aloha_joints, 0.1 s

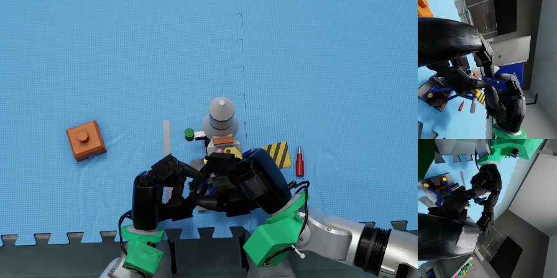R joints -38 -50 69 -16 16 -4 -44, 254 31 205, -2 93 -36, 76 24 60, 19, tips -2 69 133, -2 96 131, -43 38 56. L joints -14 27 -44 21 -17 -49 32, 273 24 186, 23 -97 11, -79 -26 -55, 11, tips 11 -78 130, 11 -92 130, -37 -38 67. Camera 79 29 1040, 29 -2 -96, -7 -100 0
[-0.246, 0.463, -0.777, 0.362, -0.303, -0.848, 0.557, 0.11, 0.011, -0.078, 0.130, 0.011, -0.092, 0.130, -0.037, -0.038, 0.067, -0.658, -0.875, 1.199, -0.287, 0.283, -0.072, -0.773, 0.18, -0.002, 0.069, 0.133, -0.002, 0.096, 0.131, -0.043, 0.038, 0.056]

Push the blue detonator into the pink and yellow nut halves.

[-0.246, 0.463, -0.777, 0.362, -0.303, -0.848, 0.557, 0.00, 0.011, -0.078, 0.130, 0.011, -0.092, 0.130, -0.037, -0.038, 0.067, -0.658, -0.875, 1.199, -0.287, 0.283, -0.072, -0.773, 0.00, -0.002, 0.072, 0.132, -0.002, 0.094, 0.131, -0.043, 0.038, 0.056]
